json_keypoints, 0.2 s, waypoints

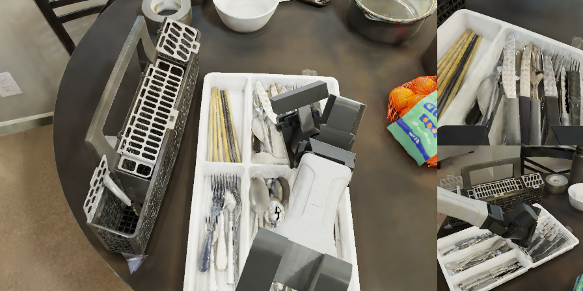R 569 -78 41, 67 33 -66, 50 -87 7, 15. Camera 146 -12 759, 49 10 -87, 17 -99 -1
{"arm": {"points": [487.9, -117.8, 119.6, 560.1, -62.7, 39.3, 577.4, -92.9, 41.8]}}

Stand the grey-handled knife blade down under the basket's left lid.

{"arm": {"points": [460.7, -105.6, 196.5, 546.1, -54.9, 128.4, 555.9, -72.1, 130.9]}}
